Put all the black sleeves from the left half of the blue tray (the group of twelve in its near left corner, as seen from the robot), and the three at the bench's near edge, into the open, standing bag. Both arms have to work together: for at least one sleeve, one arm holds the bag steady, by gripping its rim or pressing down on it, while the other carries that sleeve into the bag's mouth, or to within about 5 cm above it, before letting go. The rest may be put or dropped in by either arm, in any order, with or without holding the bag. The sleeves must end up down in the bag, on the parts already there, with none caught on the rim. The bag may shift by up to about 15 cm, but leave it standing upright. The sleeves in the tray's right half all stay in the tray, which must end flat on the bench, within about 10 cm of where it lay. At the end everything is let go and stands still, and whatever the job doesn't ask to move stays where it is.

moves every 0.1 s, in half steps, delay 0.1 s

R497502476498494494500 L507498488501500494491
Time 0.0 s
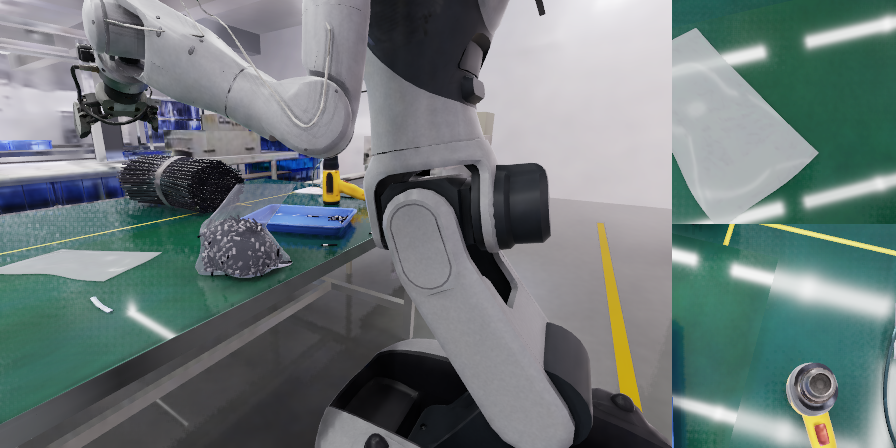C516 R484473570423558527533499594121e586485525 L384502427446558561574499567121e489497375

R493504452496488486500 L512494478504500488491
R489504434495482482500e520452546 L518492469504500483479
R488504429497480481500e525438555 L523492469504500483484e491488442
R495508444500482481500 L522492474503500486490e494486428
R494512442500482481500 L529500475500502486483
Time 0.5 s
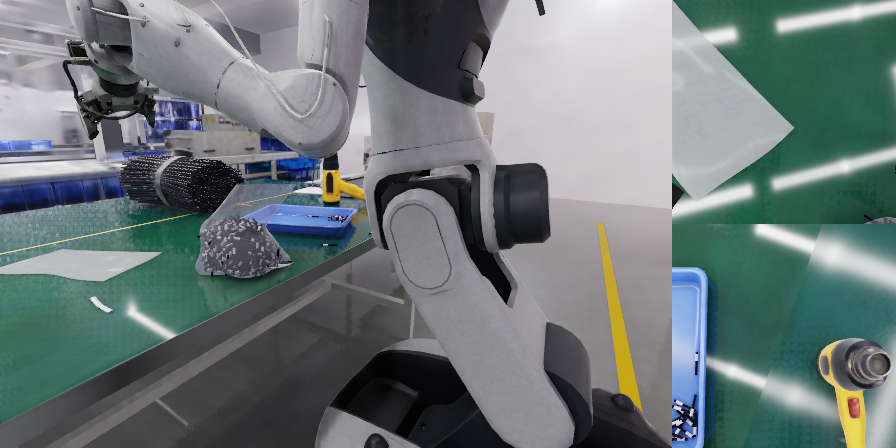C516 R483475557429568515521501598121e588478532 L389500422453561564574487567099e488496369

R493516433499482479500e502446544 L535500480503502482484
R494514438500482481500e506438546 L528498480504500483489e503482446
R497518447502482480500 L529498482505500485483e505478433
R496524441502482480500 L537504479502502485485
R494520442501482483500e476466529 L534504483502502485490
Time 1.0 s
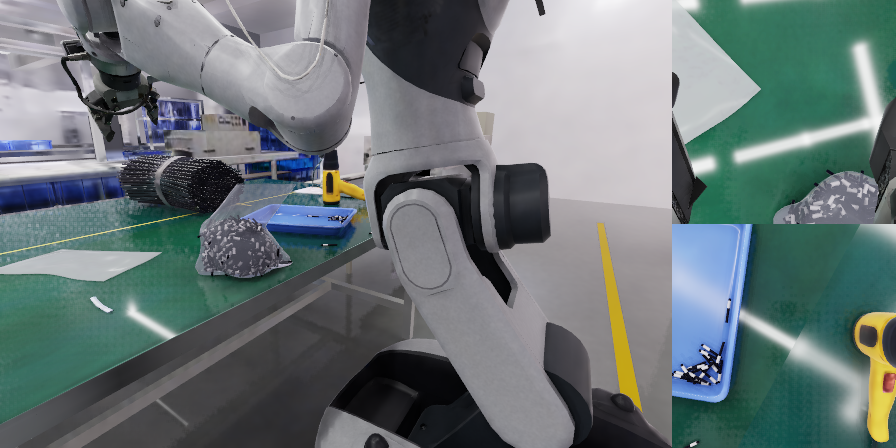C516 R482480541440580504506500600121e587468541 L397500418464565566572474565073e488492356

R492522439501482483495e475456532 L531502485504500483483e508478452
R497526443503482479495 L535502487504500483485e509472440
R497526447503482482500 L535506485500502486490
R496526448504482483487 L535506487502502485483
R497534443503482479488e453454527 L536504489505500482484e511474458
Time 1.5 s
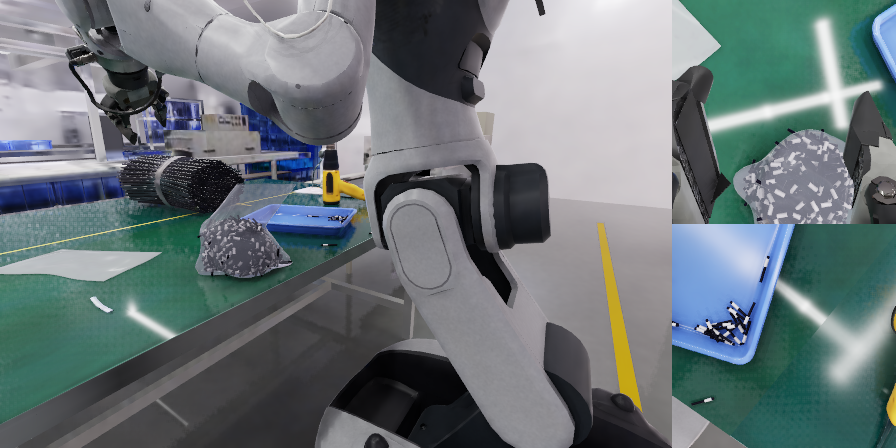C516 R481487526455589496490500599115e579461547 L406501415474568569568462563051e491488347

R496530448503484482492e453458523 L532502491504500483490e509466447
R493530452506482484487 L536508486501502483483
R493536445507480481488 L539506490504502483485
R494534447505482482491e438470511 L533506493504500483490e512470464
R495536451505482482486 L535506495504500483484e510462453
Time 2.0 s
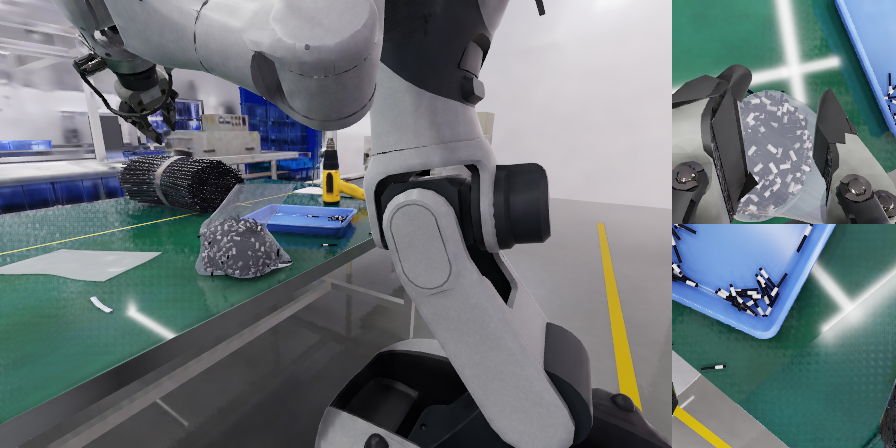C516 R480496512472596493475500597094e566453552 L415502413485567572561449561025e494483340

R494542449507482481488 L540510491501502483485
R495540451505482482492 L535508492502500485491
R496542453508482483487 L535506495504500483490e510468467
R498548452510480482488 L538508497505500482491e510458460
R498544456508480483492 L538512492502502485500
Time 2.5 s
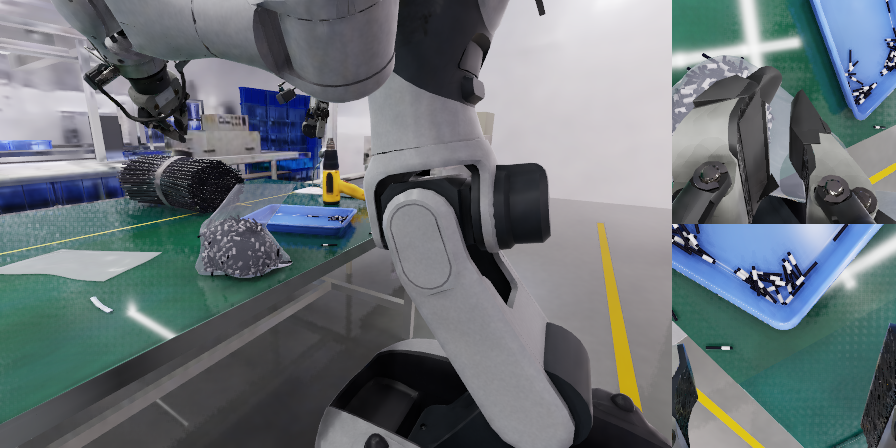C516 R480507501488599495461500592074e550449551 L423503413495566575553438558002e496476332

R498546459506482487486 L536512494504502483500
R496554457507480488487 L537508498504502481500e504468473
R501554457507482488491e437486476 L533510496504500483500e502458466
R501558457503482493486e447482479 L536516494501502483500
R496558467503480498487 L538516497503502482500
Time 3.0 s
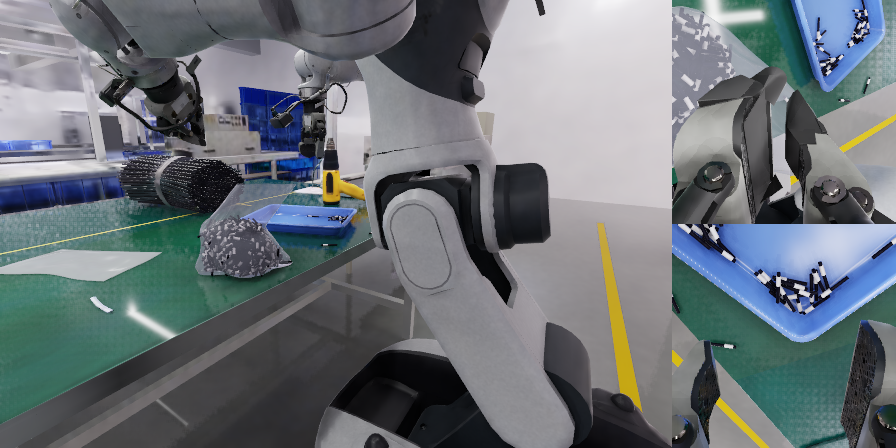C516 R480520490499600499447501585055e535449546 L432505412505563577544429555000e498468326

R498560468502480499492 L535512499504500483500e502472480
R502564466500480500493 L533514500504500483500e499466477
R504568469499480498494e467504478 L538518500503502482500
R505566471501482497500e464498478 L536518501503500482500
R500564481502480499500 L534518502504500481500e497482488
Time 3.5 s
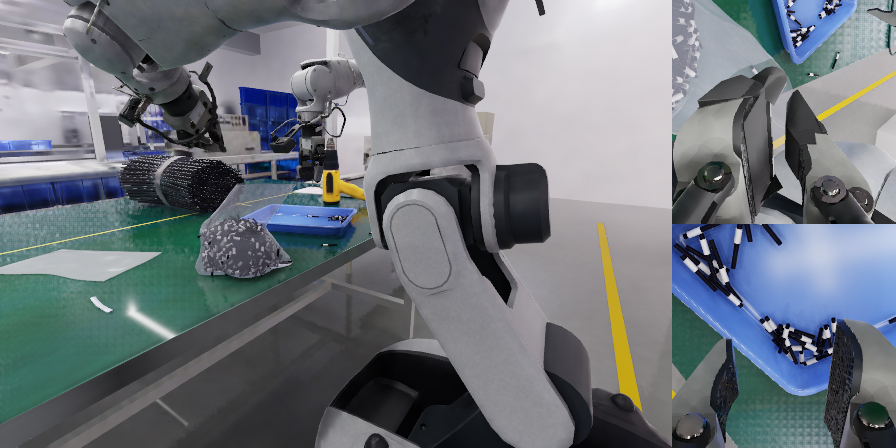C516 R479535482500600499433501575040e527451541 L441508412515559579534422552000e499463322

R498566482500480500500 L533518503504500481500e491478487
R505566485502484499500 L530520502502502485500
R504542488502490499500 L518514503501502490500
R504534491499494498500 L512512504502500492500
R500534496 L510512505502500492500e486488492
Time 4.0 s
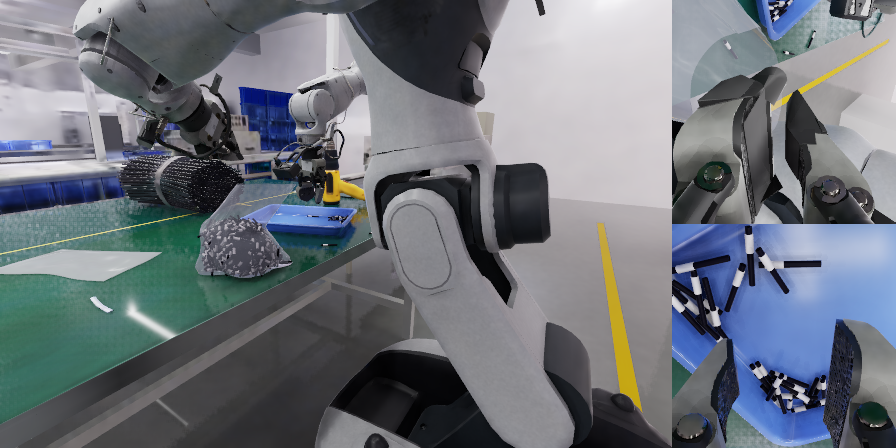C516 R479548479500600500424500566040e523454536 L448512413523555581524417550000e499461321

R503536498500496500500e490508488 L510512505502500492500e483484492
R504530495e491504489 L508512502500502493500
R501522497 L507510500501500494500
R499516498 L504506502502500496500
R502516496501498497500 L504506502
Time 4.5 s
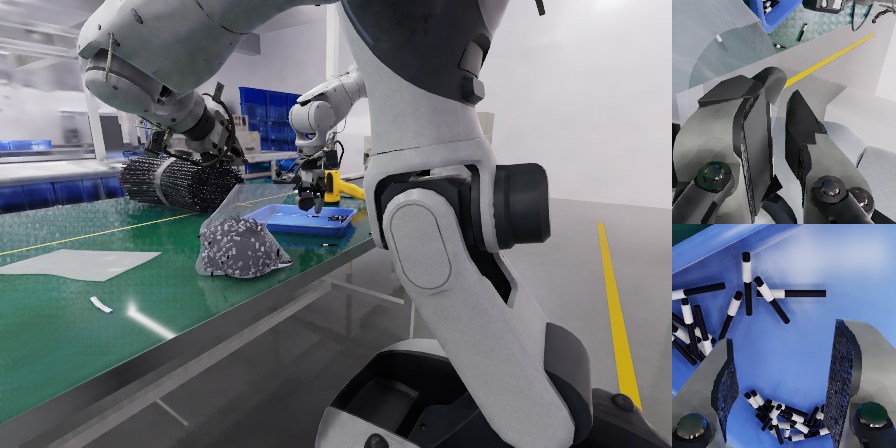C516 R479555478499600500423500564040e522456534 L450514414526552581519415549000e496459320

R502516496 L504504502502500496500
R501514497500498500500 L504504502e488490496
R503514498 L504504502501500497500e487488494
R503512498 L504506500
R502508499 L502504499
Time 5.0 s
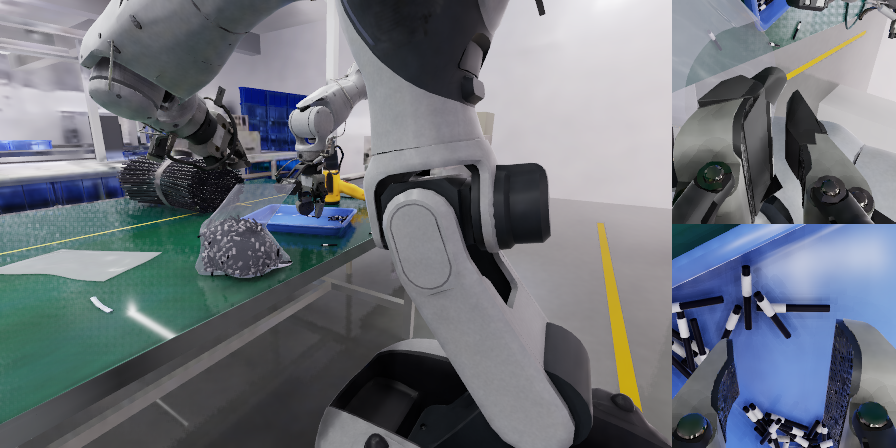C516 R479558478500600500422500563040e521458533 L451515415527550582517414547000e494459320

hold
hold
hold
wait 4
R501502502500498500484 L500502500
R503506505500498500484 L500506500
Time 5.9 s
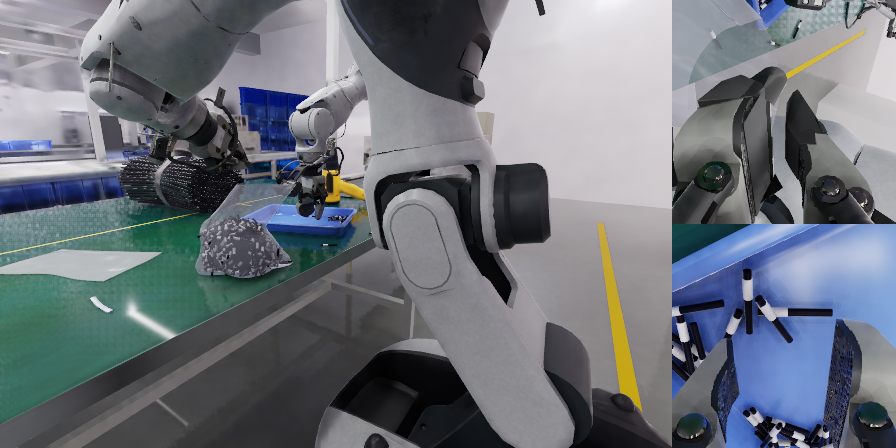C516 R479559478500600500422500563037e521458532 L451516415527550582517414548000e494458320

R505510508500500500489 L500508500
R504508507 L500506500
R505506508 L499506498
R505508508 L499506498
R506510510 L499508498
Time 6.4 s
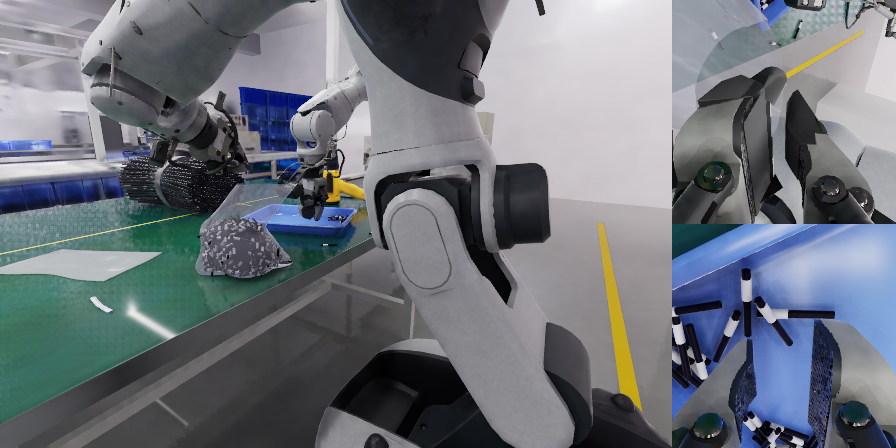C516 R480561479500600500422500562024e522459533 L451517415527550582516413547000e494459320

R505506508 L499506498
R505506508 L499506498
R505508508 L499508498
R508510509 L500508500
R505508508 L500506500
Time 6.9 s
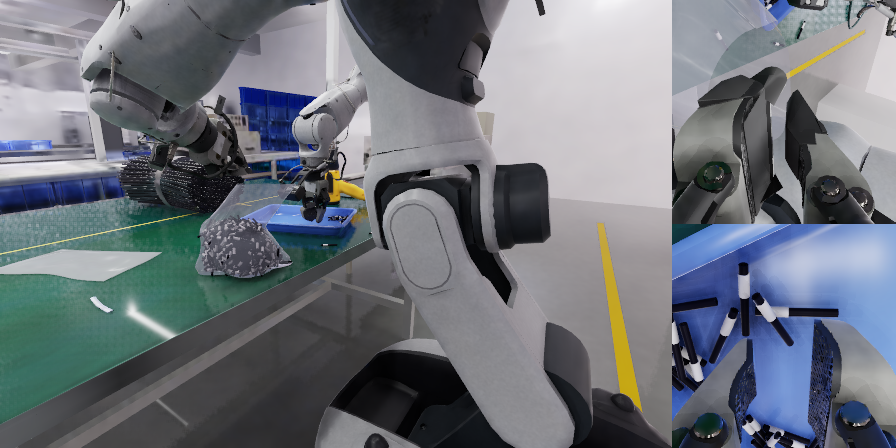C516 R481562480500600500422500562024e523459533 L451518414527550582516414547000e494459320

R505508508 L500506500
R505508508 L499508498
R508510512 L499508498
R504506510 L499506498
R502508506 L499506498
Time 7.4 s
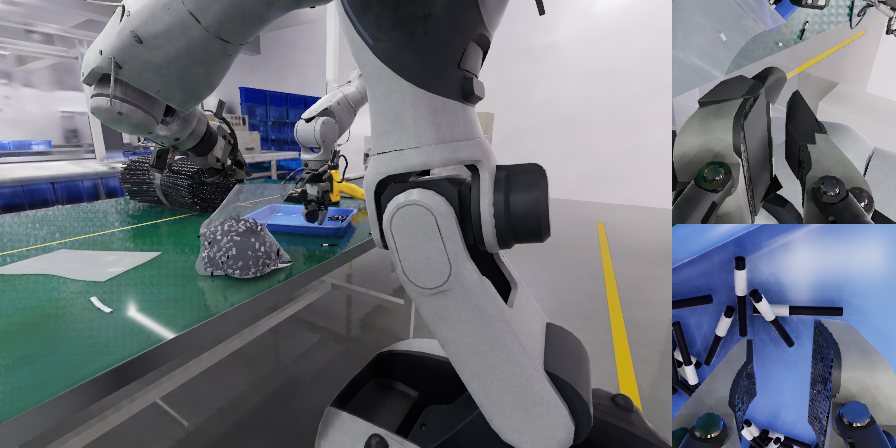C516 R482564482500600500422500562024e524460534 L451520414528550582517414547000e494460320

R502510503 L499510498
R501510502 L500508500
R500508500 L500508500
R500506500 L499510498
R502506499 L499508498
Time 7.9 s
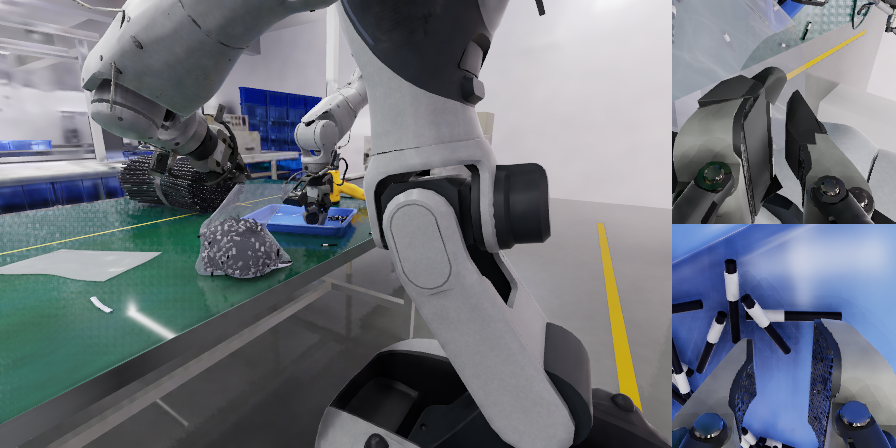C516 R482566482500600500422500562024e524461533 L451522414528550582517414547000e493460321

R502506499 L498504501
R500506500
R500506500
R500506500
R500508500
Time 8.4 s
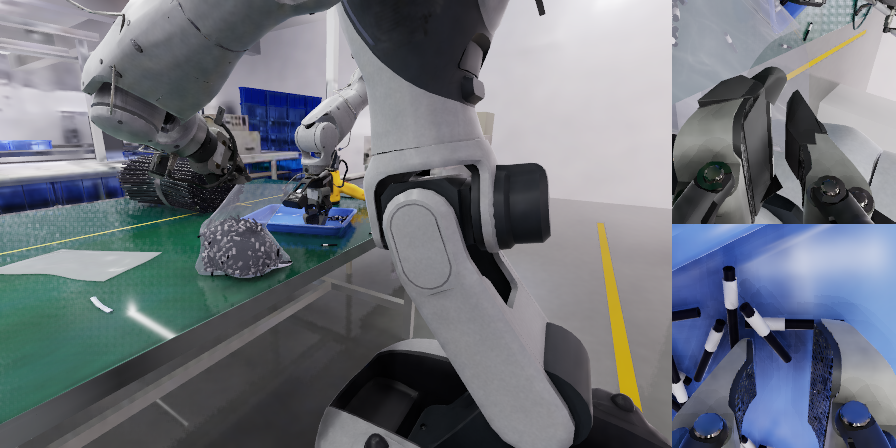C516 R482568482500600500422500562024e524461533 L451522414528550582517414547000e493460321

R500500500
hold
R500498500
R501498502
R501496502
R501496502
R499496503
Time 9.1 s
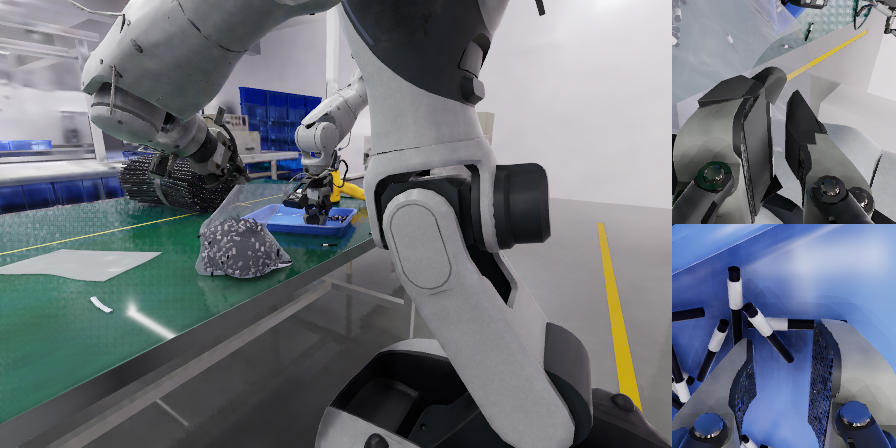C516 R482568482500600500422500562024e524461533 L451522414527550582517414547000e493461321

R498498504
R498498504
R499500506 L500506500
R496504505 L500510500
R498504504500502500477 L500512500
R500502500500500500477 L500512500
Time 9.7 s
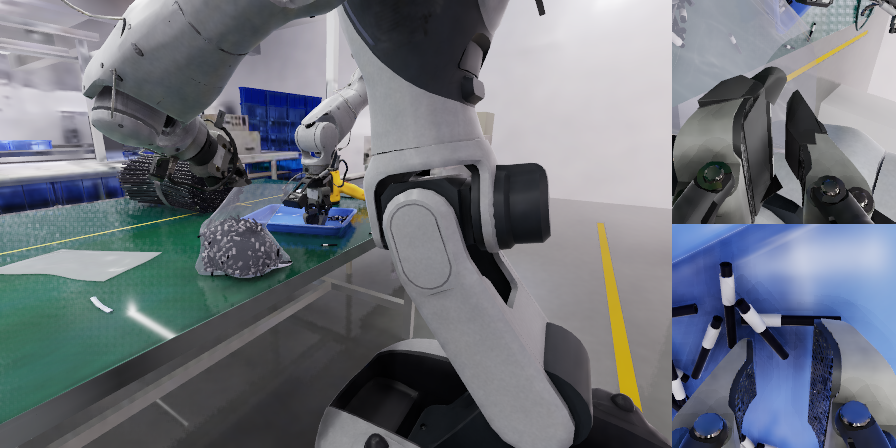C516 R482567483500600500422500563018e524461533 L451524414527551582517414548000e493461321

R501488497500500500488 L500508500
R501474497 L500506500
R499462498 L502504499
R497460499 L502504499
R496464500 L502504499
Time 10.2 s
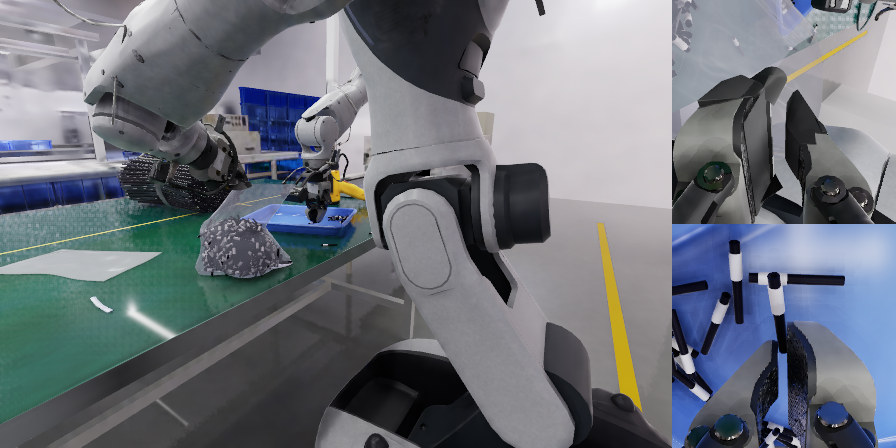C516 R482563483500600500422500563003e524459535 L450525414527550582517413547000e493462322

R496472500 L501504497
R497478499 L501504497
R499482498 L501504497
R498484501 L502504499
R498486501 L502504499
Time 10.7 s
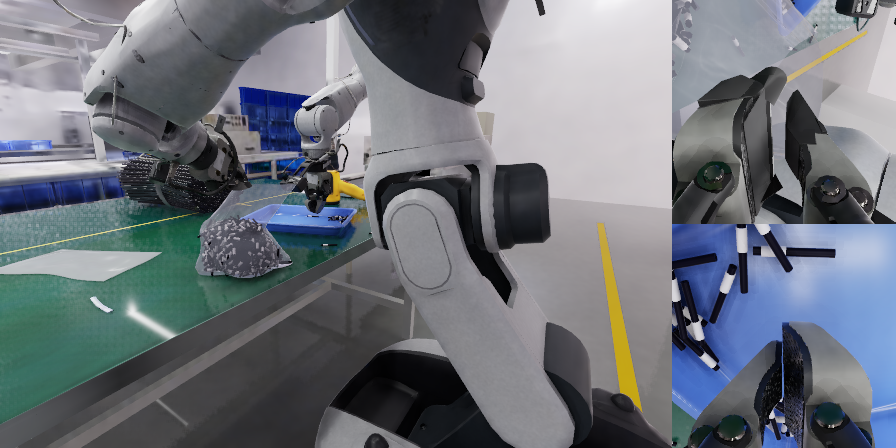C516 R482557483500600500422500563000e524456536 L450525414527550582517413547000e493462322

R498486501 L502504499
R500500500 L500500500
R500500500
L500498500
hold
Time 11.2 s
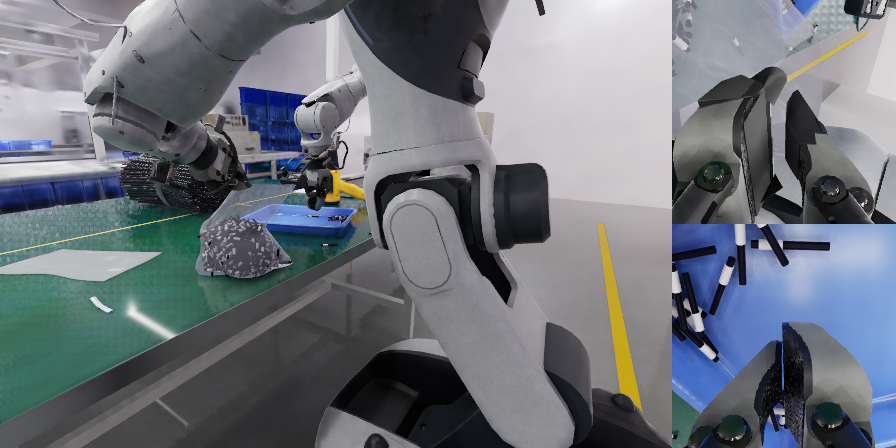C516 R482555483500600500422500563000e525455537 L450525414527550582517414547000e493462322

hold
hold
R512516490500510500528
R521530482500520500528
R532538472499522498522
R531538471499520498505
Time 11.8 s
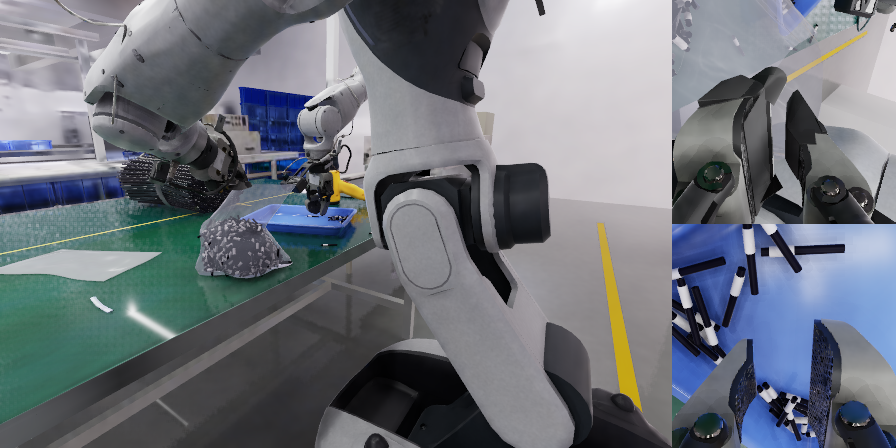C516 R484557482499600501427499569023e525457537 L450525414527550582517414548000e493462321

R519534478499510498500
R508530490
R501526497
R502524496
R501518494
